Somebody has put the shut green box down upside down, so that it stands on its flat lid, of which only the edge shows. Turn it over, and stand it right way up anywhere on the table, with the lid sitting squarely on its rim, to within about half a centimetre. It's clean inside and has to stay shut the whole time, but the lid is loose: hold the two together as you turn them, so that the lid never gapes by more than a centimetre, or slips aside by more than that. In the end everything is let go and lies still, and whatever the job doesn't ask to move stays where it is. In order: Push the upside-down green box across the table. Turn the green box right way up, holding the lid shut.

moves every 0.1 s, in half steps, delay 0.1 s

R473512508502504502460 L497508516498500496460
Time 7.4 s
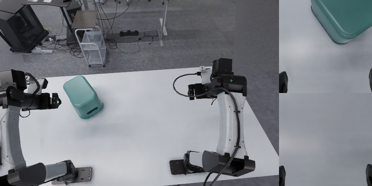C556 R572648349496589546600500509098 L395647334496589545600500509098

R448524518505508506460 L491516533499502492460
R453522512503510506472 L493512532499502492460
R451520506505516508490 L491510535501502490460
R443518511509518509495 L491506539505502490460
R429526512511518513500 L486506551505504488472
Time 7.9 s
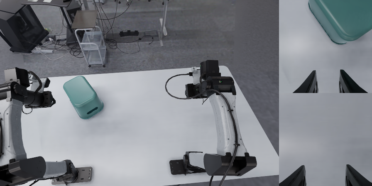C556 R562653353494587548600502509049 L394652338499591541600497509020

R451520506507518511500 L490500541507504491488
R451520504505520512500 L488500541507504491500
R443518509509520513500 L488500543509504489500
R429524510509520515500 L482506551507504487500
R451520504507518511500 L487502539507504489500
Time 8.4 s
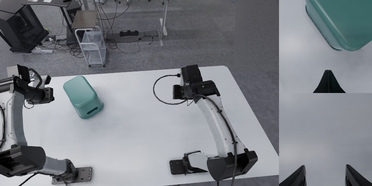C556 R548659356491585553600508503049 L391657346505592539599491509000

R453520504507520513500 L487502539507504489500
R445524507507520515500 L484500543509504489500
R429528508507518517500 L480506550509504489500
R451524506505516512500 L485504539509502491500
R449530506503518512500 L483504537509502489500
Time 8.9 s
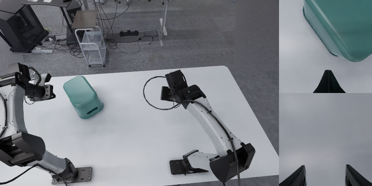C556 R535663358487581558598517497049 L388662353512592537598484508000

R441534507503518514500 L479504538509502489500
R427538506505516516500 L474514544509504487500
R451532504501516512500 L481510536509504489500
R452532502501516512500 L481508534509504489500
R441530505505516516500 L479506536511504489500
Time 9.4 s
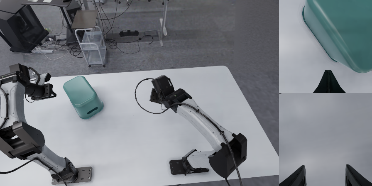C556 R522669359484578561596526492049 L384668358518591536597477509000

R426538502504514518500 L472512542509502487500
R450534498501514512500 L479508532509502489500
R450534498499514512500 L477508534509502489500
R442532501503514516500 L475508536511502489500
R426538498502514520500 L470516540511502489500
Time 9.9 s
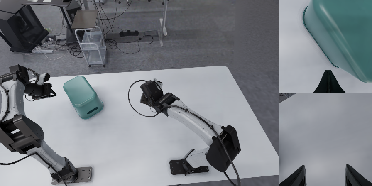C556 R508674360479574564592537488049 L380673363524590536595471509000

R450536494499512514500 L477512530509502491500
R450534494499514514500 L477512530509504489500
R442532497502514518500 L475512536511502489500
R426540494502512520500 L471520538511502487500
R451538492499510514500 L477514530509502489500
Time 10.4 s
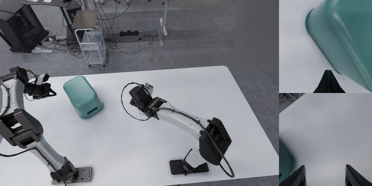C556 R494679360472569567586549485049 L375679367530588536593465509000

R451538490497512514500 L479514532511502489500
R443532491498512518500 L479514536513502489500
R425538487498510522500 L474520540511502487500
R447528489498510518500 L479516530509500489500
R447526489498510520500 L481516531511500489500
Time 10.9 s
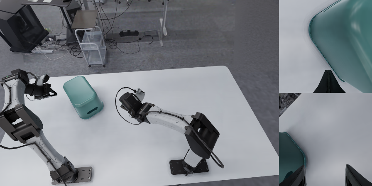C556 R481687358467566567580558482049 L372687372536586537590458509000

R437522491500510524500 L483516535511500489500
R425534485498510524500 L480524540511500487500
R445530485497508516500 L483520533509500489500
R441522487498510520500 L485520533511500489500
R428508492500510528500 L483518537513500489500
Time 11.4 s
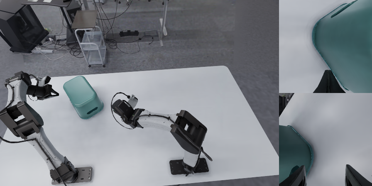C556 R469695355462564567572566478049 L370694376541583537588453509000

R415516487497510532500 L482524541513498487500
R437512489498508524500 L485520531509498487500
R437510487496508526500 L487520531509498487500
R427506488497508530500 L485520535511498487500
R413514482495508534500 L485528539511496485500
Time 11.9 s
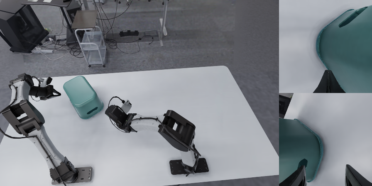C556 R457700352455559567560576474049 L368701381546580538585448508000

R435514482496506524500 L487520531509496487500
R441514483494506524500 L486520525507496487500
R441504487496506526500 L484514527509496489500
R437504487496506526500 L484514525511496487500
R445508483494504520500 L486516521509496487500
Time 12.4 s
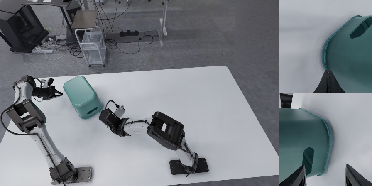C556 R445705349447554566547583470049 L367708386550577540582443508000

R457502488497504516500 L486510519509496489500
R462496493497504516500 L486504519509496491500
R464494493499504516500 L486500519509496493500
R466494493499502514500 L485500517509496493500
R467498491499502512500 L485502515509496493500
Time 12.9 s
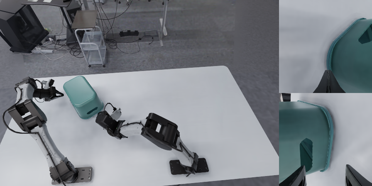C556 R439708347444552565540585466049 L366711387552575541579440509000

R467496491499502512500 L485502513509496493500
R467496489499502512500 L487502513509498493500
R471496489499502512500 L487500513508498495500
R474494494499502510500 L489498513508498495500
R480492496501500508500 L489496511508498495500
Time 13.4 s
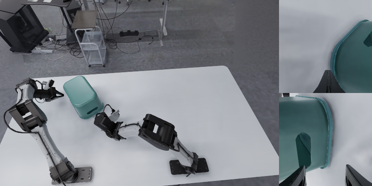C556 R436710345443551564536586465049 L365713388553574541578438509000

R482490498501500506500 L489494511508498495500
R484490497 L489492511508498497500
R484492497 L489492511508498497500
R484492497 L489492511508498497500
R488494497 L491494507506498497500
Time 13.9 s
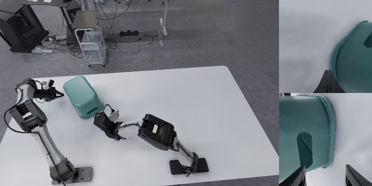C556 R435709346442550564535587465049 L365713388554573543578438508000

R492496497 L494498503
R496498500
hold
hold
hold
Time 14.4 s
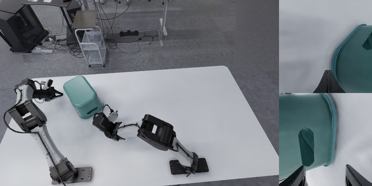C556 R434709345441549564534587465049 L364713389555571545577436507000

R479514512502504502500 L511516507500504500500
R460530527504508504500 L521532514500508500500
R461542531504508502500 L531542515498510500500
R475544528504504500500 L535542515498510500500
R488534525 L541532518500512502500
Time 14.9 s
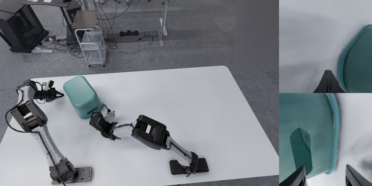C556 R428714349442546567531589466049 L364717390555571544576436507000

R492528525 L545524516500512502500
R500544524499498490500 L541520510500512502500
R508568521496494482500 L540520503498510500500
R514584521492494475500 L539530493494508499500
R520600520488494471500 L540540481488508499500
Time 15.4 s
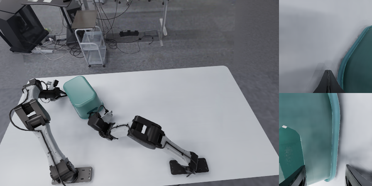C556 R423716351441543568529590467048 L368720394556571543578437503000

R518594524488496475500 L541548471482506498500
R516586523490496479500 L539554465478506500500
R516582519500490474500 L540562459472506502500
R517578515509484469500 L538570455468506503500
R521582512513488461500 L536570459469506505500
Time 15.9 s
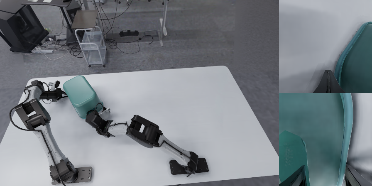C556 R419716355441543568531590469048 L371722393559568543575434501000

R521582512516496459500 L534568459469506505500
R523576514509512471500 L534568459469506505500
R527570514504528482500 L532568459469506505500
R529554519496526496500 L531564463471506506500
R529542519494520505500 L529560466473506508500
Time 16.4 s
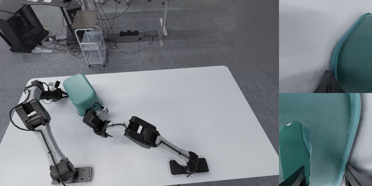C556 R417716357446539574534591477047 L371722393560567543575433501000

R524532520491512509500 L529556468475506508500
R522526520491510509500 L527554468475506508500
R517510517495498510500 L524540478481506508500
R512494519499488514500 L519524488489506509500
R515496517497488508500 L519526486487506509500
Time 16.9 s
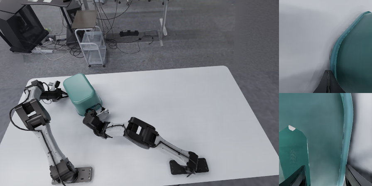C556 R416716358445535576523594474048 L371722393560567543575433501000

R517498517498492500500 L519526484487506507500
R515496511498494496500 L519526484487506507500
R515496509498496496500 L519526484487506509500
R515494511 L519528484485506509500
R517494512 L519528484485504509500
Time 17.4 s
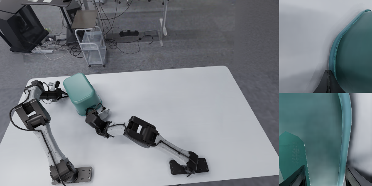C556 R416716359442533574520594474048 L371722393560567543575433501000

R515496509 L517526485487504509500
R511496509 L519526484487506507500
R506494503 L519526484487504507500
R502494500 L519526486487504507500
R502494500 L519526484487504507500
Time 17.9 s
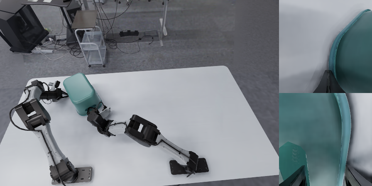C556 R418716360441535573522594473048 L371722393560568543575433501000

R500494500 L519526484485504507500
R500494500 L519526484485504507500
R500494500 L519526484487504507500
R500494500 L517526485487504507500
R500496500 L519526484485504507500
R498494502 L519526484485504507500
R498496502 L519526486487506507500
R498496502 L519526486487504507500
R498496502 L517526485487504507500
R498496502 L519526486487504507500
R498496502 L519526484487504507500
R498496502 L519526484485504507500
R498496500 L519526484485504507500
R498496500 L519526484485504507500
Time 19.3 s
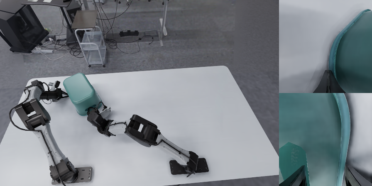C556 R419716360441535573523594473048 L371722393559568544575434501000

R504498504491504493500 L519526486487504507500
R508500505477510486500 L519526486487504507500
R506502505467506483500 L519526484487504507500
R502502504465502489500 L519526484485504507500
R496502502462496493500 L519526484485504507500
R492504497460492497500 L519526484485504507500
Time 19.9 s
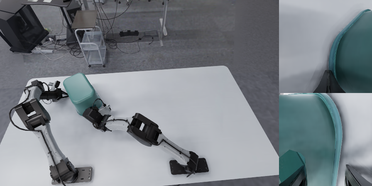C556 R421717360452556567537583458048 L371722393559568544575434501000

R486504495466492501500 L519526486487504507500
R481510490472492504500 L517526485487504507500
R485524485480494504500 L519526486485504507500
R487534485488496503500 L519526484485504507500
R495542486490498499500 L517526485487504507500
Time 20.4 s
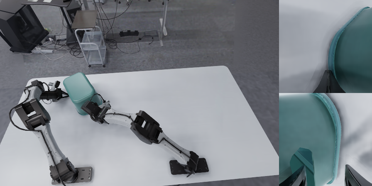C556 R422714360452568555541573446048 L371722393559568544575434501000

R499546484492498497500 L517526485487504507500
R504548482490498497500 L519526486487504507500
R506550480490498495500 L519526486487504507500
R504548482492498495500 L519526484485504507500
R501540484494500497500 L519526484485504507500
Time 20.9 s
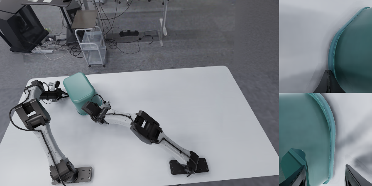C556 R422715359452569554542572445048 L371722393559568544575434501000

R501538486494500497500 L519526484485504507500
R501538488494500497500 L517526485487504507500
R501534488494500499500 L517526485487504507500
R499534488494500499500 L519526486487504507500
R501534490494500497500 L519526486487504507500
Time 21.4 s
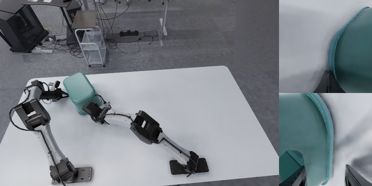C556 R422716359452569554541572444048 L371722393559568544575434501000

R503532492494498495500 L519526484485504507500
R503530492494498495500 L519526484485504507500
R503530492496498496500 L519526484485504507500
R503528494 L519526486487504507500
R505528494496498496500 L517526485487504507500
R505528494496498496500 L519526484485504507500
R505526494496498496500 L519526484485504507500
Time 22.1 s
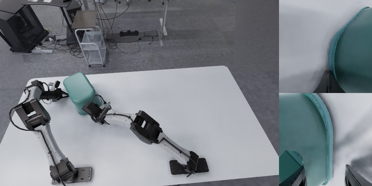C556 R422716359452569554540572444048 L371722393559568544575434501000

R505526494496498496500 L519526486487504507500
R505524494496498496500 L517526485487504507500
R505524494496500496500 L519526484485504507500
R506522495496500496500 L519526484485504507500
R506522495496500496500 L517526485487504507500
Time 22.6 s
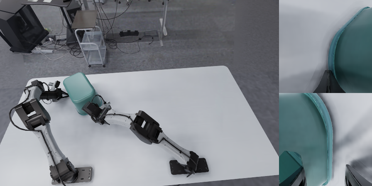C556 R422716359451569554540572444048 L371722393559568544575434501000

R502504498498498498500 L519526486487504507500
R498486504500496500500 L519526486487504507500
R495488508498496498500 L519526484485504507500
R491490509496498498500 L519526484485504507500
R487494511494498497500 L519526484485504507500
R487498511492498497500 L519526486487504507500
R492504505492498497500 L517526485487504507500
R498512500494498497500 L519526484485504507500
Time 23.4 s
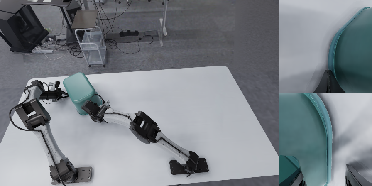C556 R421718360453573550543568441048 L371722393559568544575434501000

R500510500 L519526484485504507500
R502516496496498496500 L519526486487504507500
R507522493495498494500 L517526485487504507500
R507522493495498494500 L519526484485504507500
R509524489495498494500 L519526484485504507500
R513524485495498494500 L519526486487504507500
R518526481493498491500 L517526485487504507500
R522528478493498491500 L519526484485504507500
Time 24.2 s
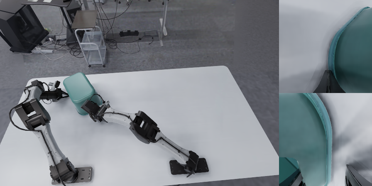C556 R421718360453573550543568441048 L371722393559568544575434501000

R522528480493498489500 L519526484485504507500
R520528482493498489500 L517526485487504507500
R518528481493498489500 L517526485487504507500
R517528483493498489500 L519526486487504507500
R518528481493498489500 L519526486487504507500
R518528481493498489500 L519526484485504507500
R518528481493498489500 L519526484485504507500
R518528481493498489500 L517526483485504507500
R518528481493498489500 L517526485487504507500
R524528476493498489500 L505510492491504507500
R529526468493498489500 L492494497495504508500
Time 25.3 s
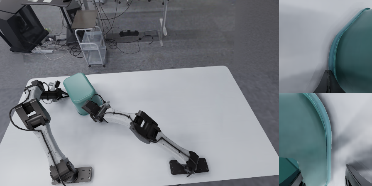C556 R422718359453573549543568441048 L371722393559568543575434501000

R544526460495496490500 L479480492497498508500
R554526453495492488500 L467468489501492506500
R574526452495486486500 L462452475500488504500
R586526455495480486500 L453434460500486502500
R597526464497472486500 L452422456502488504500
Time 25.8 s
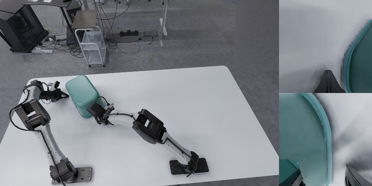C556 R429718354451573547545568442048 L369721391558571541576435505000

R603524475497468486500 L459416458506492505500
R589524488497474486500 L475426470507496507500
R593524496497474484500 L488438477507500507500
R598522502499474486500 L492448479506502505500
R594518506501476486500 L492454479504500504500
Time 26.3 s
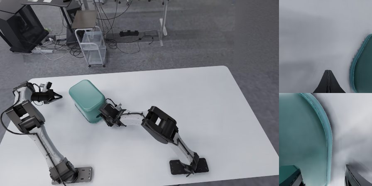C556 R443718349443574536554567450047 L363714385556571543576435509000

R599516511503476486500 L489456485506500505500
R605520513505476486500 L489456489507500507500
R597516514505480486500 L493456491507500507500
R601514517507482487500 L493456493508500505500
R607516517507480487500 L493456493506500505500
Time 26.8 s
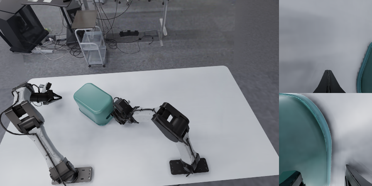C556 R458718350437574526562567459047 L363714383556571542575435509000

R597512518507484487500 L492458495508500505500
R601512521509486487500 L492462497507500507500
R607514517509484487500 L496472498506500505500
R597512518509488487500 L500492496
R597510520511490487500 L502508496
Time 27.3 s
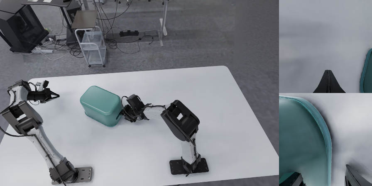C556 R473718351434573517566568468047 L362707383554571545577437507000

R593512520511490487500 L502512496
R591512520511494485500 L500508500
R585512519511496485500 L500508500
R575512519511498485500 L500508500
R571512520512500483500 L500508500
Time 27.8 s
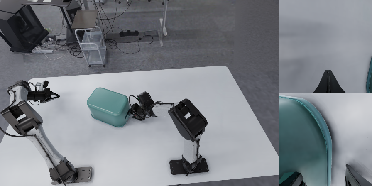C556 R484718352431572511568569475048 L362708382554571545577437507000

R565510520512502483500 L500508500
R559510519512506483500 L500508500
R554510521512506483500 L500506500
R554510521512508483500 L500506500
R554510523512508483500 L500506500
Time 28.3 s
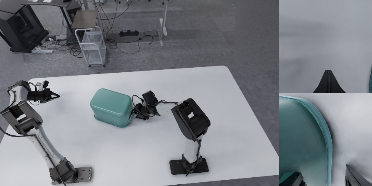C556 R489718352430571508568570478048 L362708382554571545577437507000

R556510523512508481500 L500506500
R552510523512508481500 L500506500
R546510522512510481500 L500506500
R542510522512512481500 L500506500
R540510522512512481500 L500506500
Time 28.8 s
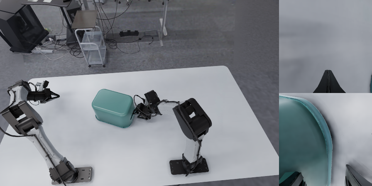C556 R491718352430571507568570480048 L362708382554571545577437507000

R540510522512512481500 L500506500
R540510522512512481500 L500506500
R540512522512512481500 L500504500
R540510522512512481500
R540510524512512481500
R540510524512512481500
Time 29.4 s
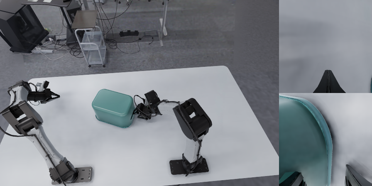C556 R492718352430571507569570480048 L362708382554571545577437507000

R538510523512512481500
R519502510505506490500 L524502500494504499500
R498494498500500500500 L548506498490510499500
R503486494502500502500 L574508498488516501500
R511482493504502504500 L597510496484520501500
R514480495506504505500 L597502498486522503500
R521474492508506505500 L593490496490522505500
R524468496511506509500 L587484491491520507500
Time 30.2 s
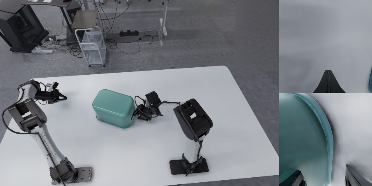C556 R492718350427569505567572480048 L375713381559574532577436506000

R526464500513508509500 L577480489491518507500
R528458502517508514500 L581468491493520507500
R528452502521508516500 L585460491495522510500
R526450506521508516500 L579460491497520510500
R521444508523508518500 L583462487495520510500
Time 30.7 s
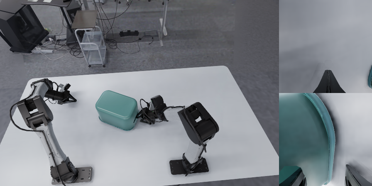C556 R497717345423563508561577479048 L390717378561578516578438503000

R521440510524508520500 L586466483493522509500
R517436512524508520500 L576466484495520510500
R511436517523506518500 L569466486497518510500
R504436520521504516500 L560466485497516508500
R502438522521504516500 L551464486499514508500
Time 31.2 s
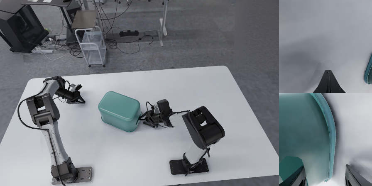C556 R502716342419557512554582480048 L405718375560580501580440497000

R500436524523504514500 L545464490501512508500
R498436526523504512500 L537462491501508506500
R495436530523502512500 L533460493503508506500
R495436532525502512500 L529460492504508504500
R497438530523504512500 L529462492504508504500
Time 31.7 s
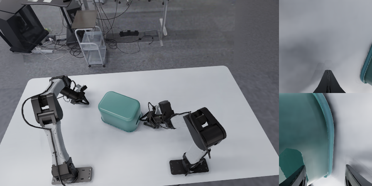C556 R503716341417554513551583480048 L411719373558581494581442494000

R498440528523504510500 L529462494504508504500
R496440528523504510500 L529462494504508504500
R495438532523502510500 L531464495506508505500
R495440532523502510500 L524464498506506505500
R495440532523502510500 L518462500508504505500
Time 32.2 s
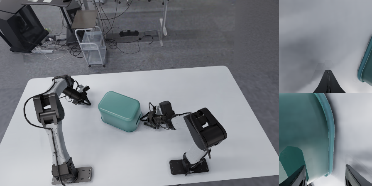C556 R503715340416553514550584480048 L415719372557582490581442493000

R495440530523502508500 L514462501508502505500
R494448526519502508500 L512462501508502503500
R494462522516502505500 L512462503508502503500
R497478516510502503500 L512462503508502503500
R499486512 L512466503508502503500
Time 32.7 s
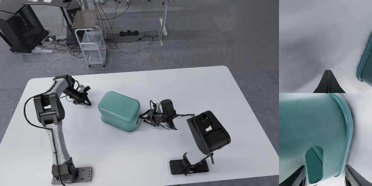C556 R503709343415549518547587486048 L416717371556582490582443492000

R497488512 L508478501
R497492510 L502494498
R499494508 L500504498
R500498504 L498506498
L500504500
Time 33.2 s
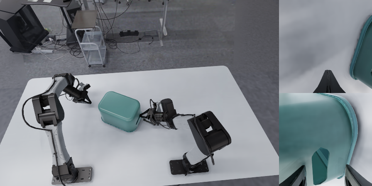C556 R503708344414548519546588488048 L417713372555583492582444490000

L500504500
L500504500
L500504500
L500504500
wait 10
R509506485500504500500 L527506492500504500500
R517510469500510500500 L555508487500510500500
R526522452496516500500 L578506479498512500500
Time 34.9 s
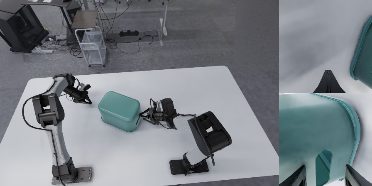C556 R503706345414546522545589490048 L419715371555583490582444490000

R533540441490520497500 L586494481502514500500
R518550457488516497500 L565492486504506498500
R498554474488512497500 L547490490508500499500
R485560487486506497500 L533492493506498499500
R483576485482504496500 L529496492504496498500
